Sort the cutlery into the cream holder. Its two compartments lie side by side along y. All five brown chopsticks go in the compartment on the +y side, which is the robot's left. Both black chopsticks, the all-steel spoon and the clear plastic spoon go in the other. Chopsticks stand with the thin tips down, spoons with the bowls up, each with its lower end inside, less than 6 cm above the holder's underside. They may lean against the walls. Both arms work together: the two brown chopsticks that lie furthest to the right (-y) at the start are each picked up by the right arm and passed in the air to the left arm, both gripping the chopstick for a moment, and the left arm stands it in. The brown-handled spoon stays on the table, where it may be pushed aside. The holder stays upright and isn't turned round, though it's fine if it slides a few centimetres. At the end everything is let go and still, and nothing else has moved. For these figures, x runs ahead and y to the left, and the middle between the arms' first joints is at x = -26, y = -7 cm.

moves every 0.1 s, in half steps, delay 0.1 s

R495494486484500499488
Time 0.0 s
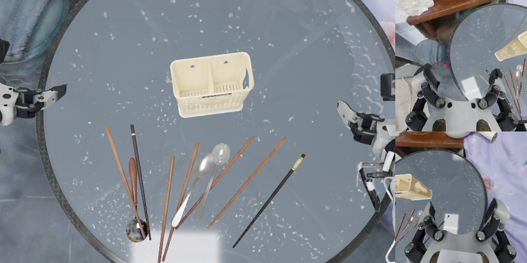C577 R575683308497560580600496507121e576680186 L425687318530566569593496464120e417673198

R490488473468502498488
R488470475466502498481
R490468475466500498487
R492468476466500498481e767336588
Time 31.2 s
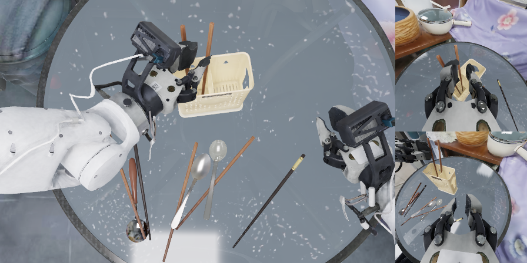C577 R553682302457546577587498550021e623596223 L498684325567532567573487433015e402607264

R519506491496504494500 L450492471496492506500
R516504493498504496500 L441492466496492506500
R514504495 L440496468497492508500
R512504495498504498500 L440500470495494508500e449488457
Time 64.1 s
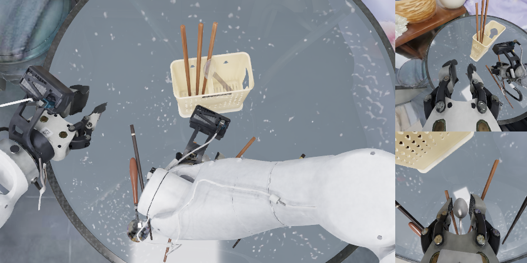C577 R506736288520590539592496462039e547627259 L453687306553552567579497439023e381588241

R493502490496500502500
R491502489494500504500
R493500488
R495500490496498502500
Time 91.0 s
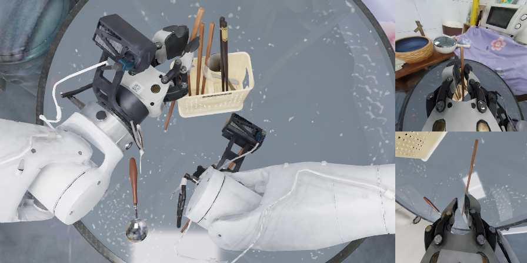C577 R510723276498597524587513453016e577626259 L495648320564510576577490437006e406582262

R497530486480516497500e468496508 L510482521519498489494
R495526488482514497500e467490510 L507488520517498489494
R500514500492508497500 L505492512512498493494e499532510
R500514500492506497500 L503500508510498495494e497534508
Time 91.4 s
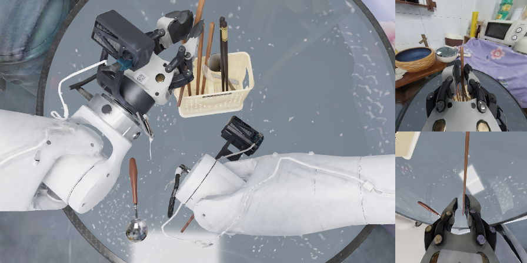C577 R510727274501599514584507446016e573626260 L497645323564498577577492437006e408587264

R500516496490508499500 L499500510510496493494
R500516494490508499500e478488506 L499504512510496493494
R498514494490508499500e474484508 L501504510512498493494
R502512502492506497500 L501504508512498495494
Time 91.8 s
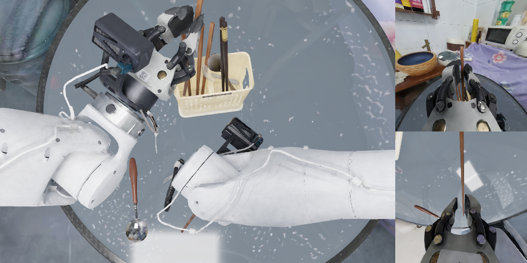C577 R509730272503600505580501440016e569626260 L496645326561488578578494438006e408594266

R502514502492508499500 L501504508510496495494e492542503
R502510500494506498500 L502500506506498496494e486536497
R500504498e488488503 L496504504
R500502498e490486505
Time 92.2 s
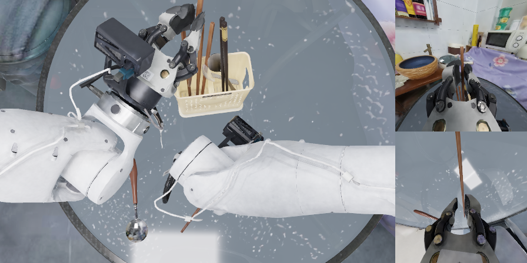C577 R509731272504600501578498438016e567625261 L497646327560484578579494438006e407598266

hold
hold
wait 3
R502500500500496500500
R504502500500494500500
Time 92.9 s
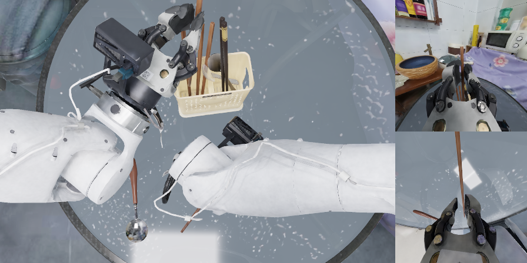C577 R509731272504600502579498438016e566624261 L497645327560484578579494438006e407599266

R506510500500492500500
R506518498500492500500e490490503
R506522498e484492503 Le486512495
R504518504 Le483514493
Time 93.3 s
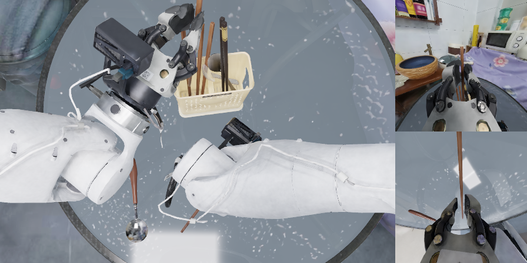C577 R510734272504600502582498442016e565623261 L497645327561484578578495438006e407599266

R502514504
R502514498
R500512498
R500510498e484490503
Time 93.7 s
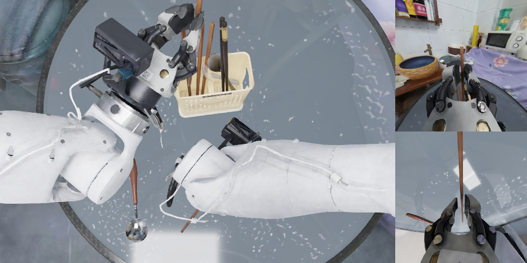C577 R510736272504600502582498442016e563623261 L497645327560484578579494438006e405600265

R500506498e482484503
R504502502
R502502502500500500484 Le490510495
R502502500500500500484 Le488510495
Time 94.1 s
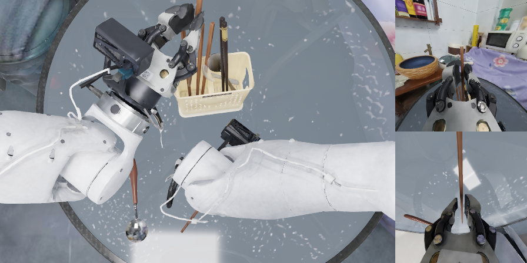C577 R510737272504600502582498442007e562622261 L497645327560484578578495438006e405601265

R502500500500500500493
R502500500500500500495e490488503
R502488500500500498495e492478503
R502476500502500498495
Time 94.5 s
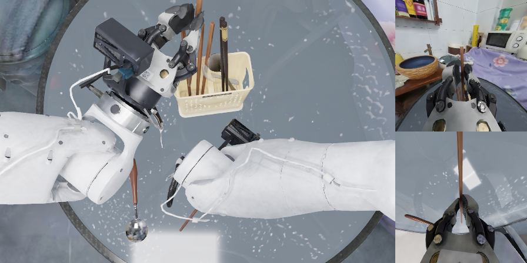C577 R510737272504600502581498442006e562619262 L497645327560484578579494438006e404603265

R500452502512490503495 L500522500
R500432504521482507495 L500546500
R502454504514488505495 L502538498e500538500
R502458506512488505495 L502546498e500546498
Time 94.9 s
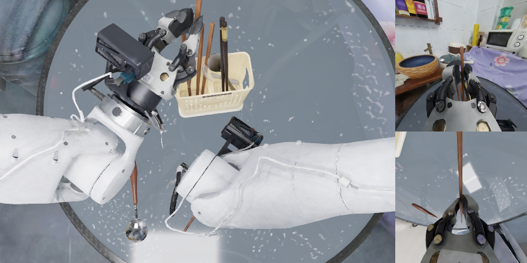C577 R510727273501599512586505449006e565612262 L497651327561484578578495438006e405607265

R505446508518484505495 L498560502
R505444508518484505495 L500566498
R503446508519484507495 L504564498
R503442512521484507495 L502570498e509566491
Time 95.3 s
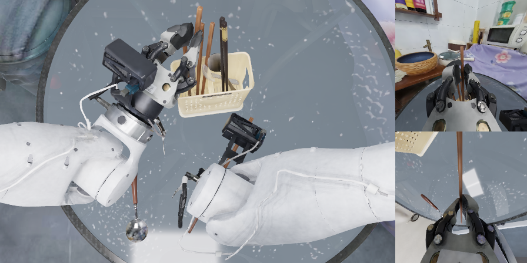C577 R511716276494596526591516462006e570604261 L497664327560484578579495438006e407618265

R505446512518484505495 L502568498e505566488
R503442516519482507495e539472489 L498570500
R505434518523480506495e547470485 L502570500
R505450512516486505495 L504554498
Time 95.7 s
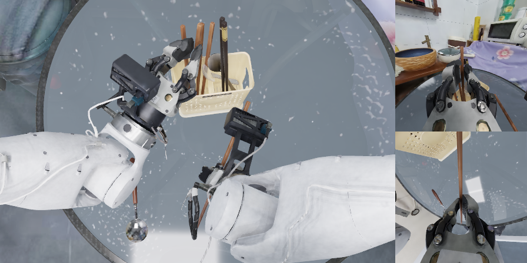C577 R512705280486591538594524477006e577597259 L496678327560484579579494439006e409628263

R503450514519484507495 L502542498e505544484
R504436522525480508495 L502536498e501544482
R505456516516488505495 L496528500
R505456518516486505495 L500516500
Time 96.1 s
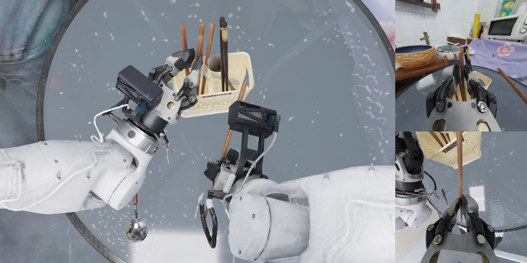C577 R512695284477584548595531492006e584591256 L496684327560484579579495439006e411634261

R504442524523480506495 L504510498
R507460518516488505495e533486482 L502506498
R505462518516488505495e535492482 L504500498502502500514
R502450524523480506495 L504498498502502498510e493512490
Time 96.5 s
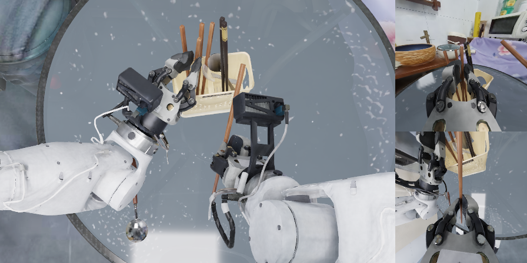C577 R512685289466575556593535509006e590586251 L497685327560484578578495438011e411636261

R502440534529478508495 L504498498500500498507e491512491
R507444536529478508495
R505450536527478508495 L491490489494502502500
R505454538527480508495 L480480477488504507500
